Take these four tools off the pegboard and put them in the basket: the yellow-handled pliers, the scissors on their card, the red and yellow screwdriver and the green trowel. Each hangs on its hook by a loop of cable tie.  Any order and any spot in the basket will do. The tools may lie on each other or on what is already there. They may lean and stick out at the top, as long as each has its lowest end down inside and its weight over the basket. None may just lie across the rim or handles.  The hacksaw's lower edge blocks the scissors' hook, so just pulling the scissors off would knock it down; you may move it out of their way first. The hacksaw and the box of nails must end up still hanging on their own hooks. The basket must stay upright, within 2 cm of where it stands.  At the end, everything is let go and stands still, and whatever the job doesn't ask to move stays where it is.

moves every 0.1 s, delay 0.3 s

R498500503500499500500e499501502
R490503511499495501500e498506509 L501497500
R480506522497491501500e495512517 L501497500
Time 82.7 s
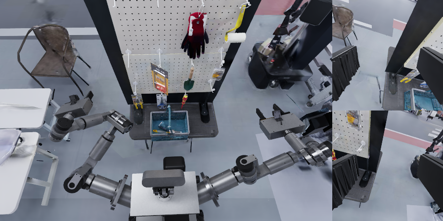C560 R621690360495541591596477516072e667707322 L389692384498543590596476514072e430701357

R471509532496487501500e493518523
R465512539497484502500e488527529
R458517544497483504500e485535531
R453525549496482505500e480543532
R449529551497481506500e476550530
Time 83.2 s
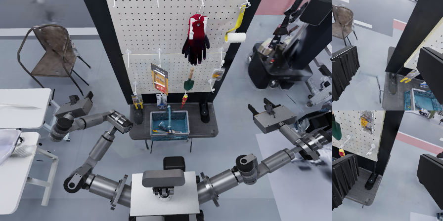C560 R611692371480542588592478532072e663714329 L389692384498543590596476514072e430701357

R447534550498482507500e472556524
R446541549498484508500e468562517
R447548546499486509500e464565509
R449553542500489509500e461568499
R451558537500492509500e459566490
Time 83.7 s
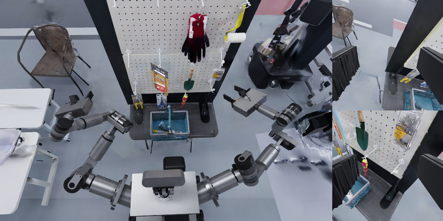C560 R583704397448540575578486561072e651739343 L389692384498543590596476514072e430701357

R453560531500494509500e457562481
R457561524500497508500e457557474
R460561516500499507500e458550469
R463557510500500506500e460542466
R469553505499501504500e465533466
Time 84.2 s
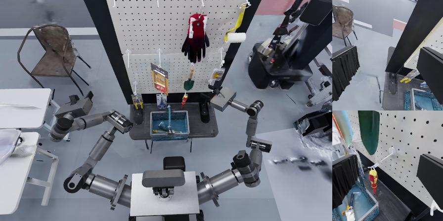C560 R557732417431528567568495573072e630772339 L389692384498543590596476514072e430701357

R473545501499501503500e468526469
R479536499500501502500e475519473
R484527497e482513479
R490517498499501501500e490507488
R496508499e497503495
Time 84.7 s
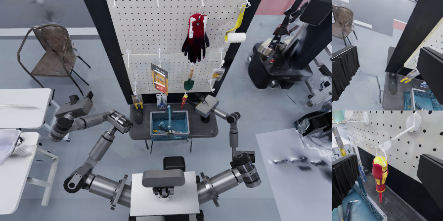C560 R541757421430521568569498572072e612791323 L389692384498543590596476514072e430701357

R498504499
R499502500
R499502500
R499503500
R499503500
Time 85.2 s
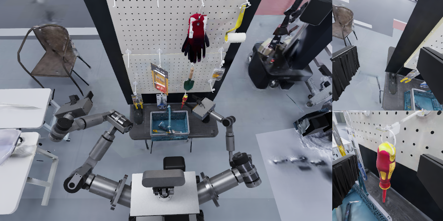C560 R537763421431520569570499571072e608795318 L389692384498543590596476514072e430701357

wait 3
R496501504500500500489
R491502508500499500489
R490503509
R490503508
R493502505
R493502506500500500489
R491502509500500500489
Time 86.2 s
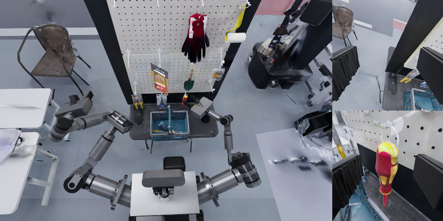C560 R534764423430520568570499572062e605794320 L389692384498543590596476514072e430701357

R490502509
R490503509
R493502506
R497501502500500500460
R499500500500500500460
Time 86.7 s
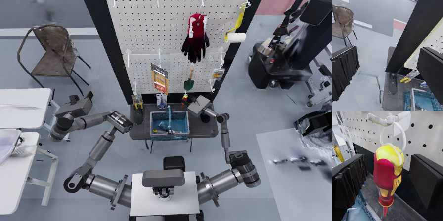C560 R529766428430520568570500572052e602794323 L389692384498543590596476514072e430701357

R500500500500500500469
R500500500500500500469
R500500500500500500469
R500495497
R500490494
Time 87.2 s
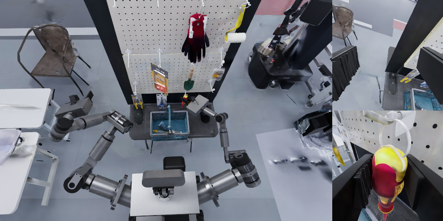C560 R528766429430520569570500571032e601794323 L389692384498543590596476514072e430701357

R499491491
R497493489
R498495491
R499491485
R499485477
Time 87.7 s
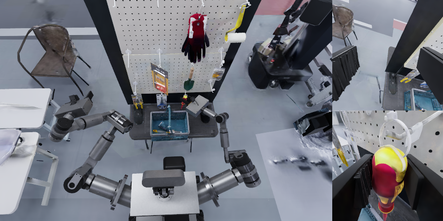C560 R527763425430521568570500572032e601794323 L389692384498543590596476514072e430701357

R498482473
R497479470
R498488483
R500497497
hold
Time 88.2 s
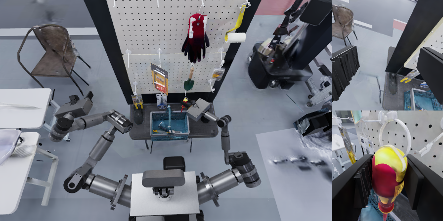C560 R526756414430521568570500572032e601794321 L389692384498543590596476514072e430701357

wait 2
R498503500500499499490e501500500
R494510499499496498490e503500500
R490519499498492498490e505500500
R487527499498489498490e507500499
R486533499498487498490e508499499
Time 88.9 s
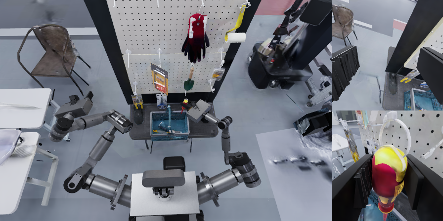C560 R526755411429521567569499573032e601794321 L389692384498543590596476514072e430701357

R488537500498487498490e509499500
R492539501498488500490e511499500
R497540503497489502490e512499499
R503541506497491503490e511498500
R509540509498494503490e511498499
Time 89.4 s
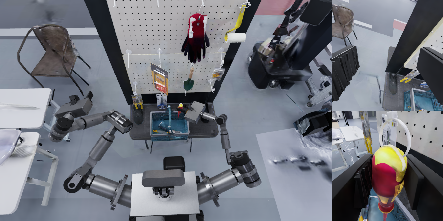C560 R519771410417525549550499586032e605794321 L389692384498543590596476514072e430701357

R514539512498498503490e511498499
R518536514499500503490e511498499
R520533513499501503490e509498499
R520528512499502502490e507499499
R516520509500502501490e506499499
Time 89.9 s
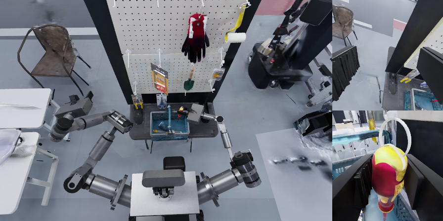C560 R522791415410521538539504592032e611793321 L389692384498543590596476514072e430701357

R510512506e504499499
R504505502e501500499
hold
hold
hold
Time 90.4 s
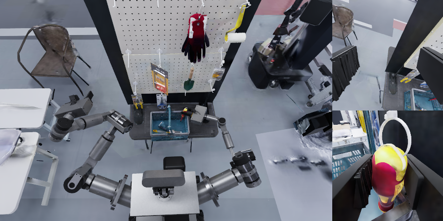C560 R530803420410519540542505591032e614793321 L389692384498543590596476514072e430701357

hold
R500500500500501500525
R500500500500501500525
R499500499500500500514
hold
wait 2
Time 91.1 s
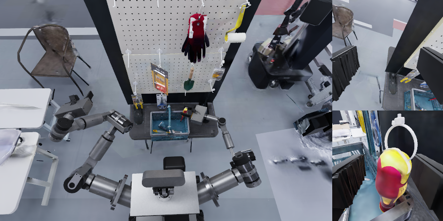C560 R530802420411519540542505591056e614792321 L389692384498543590596476514072e430701357

R516486492
R532473484
R529465487502501501500
R520460493503503502500
R510455496503504504500
R504451498504504505500
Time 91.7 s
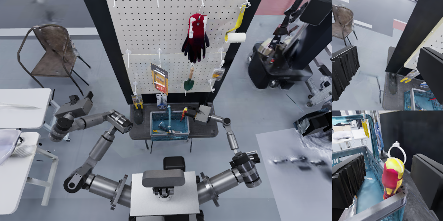C560 R538795416411518541542505591056e620791318 L389692384498543590596476514072e430701357

R502450499505503504500
R502449500505503504500
R502449500505504505500
R502449499505504505500
R502449499504504504500
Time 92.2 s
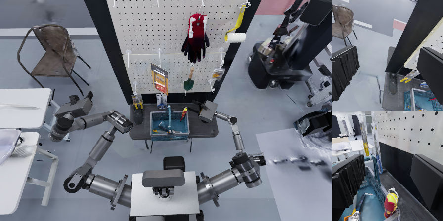C560 R542769415412508547548503588056e627789316 L389692384498543590596476514072e430701357

R501449500504504504500
R500452501505504504500
R500453501505504505500
R499449503503504503500
R497445505502504500500
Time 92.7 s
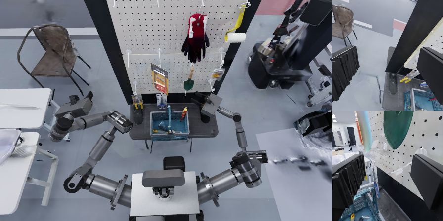C560 R543741415416496554554501584056e630785322 L389692384498543590596476514072e430701357

R496444506502505500500
R496445507501505500500
R495445508501504500500
R494445508502504500500
R496466503502502500500
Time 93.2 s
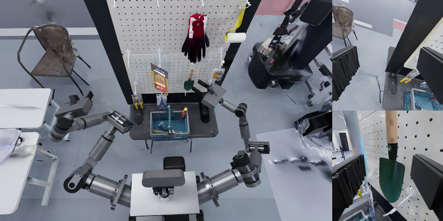C560 R542713418422491562562501579056e631775337 L389692384498543590596476514072e430701357

R498489499
hold
hold
hold
R496499504
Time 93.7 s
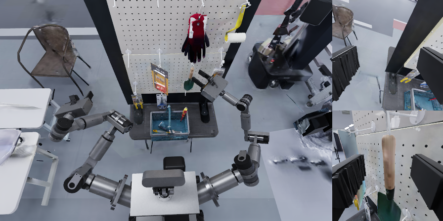C560 R540696420424491565565500576056e628764350 L389692384498543590596476514072e430701357

R492498508
R490498509
R490498509
R493498506
R493498506500500500492
R491499509500500500492
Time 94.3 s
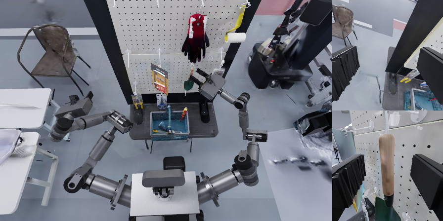C560 R537696423425491565565500576056e625763352 L389692384498543590596476514072e430701357

R490498509
R490498509
R494499506
R498499502501499500460
R499500500501500500460
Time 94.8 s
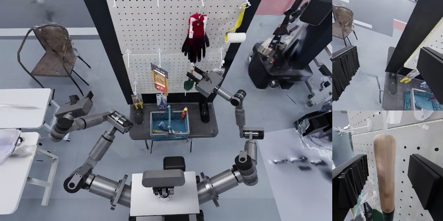C560 R533695428425491565565500576049e621762355 L389692384498543590596476514072e430701357

R499501500500500500477
R500500500499500500481
R500499500500500500481
R500500500501500500481
R500495497
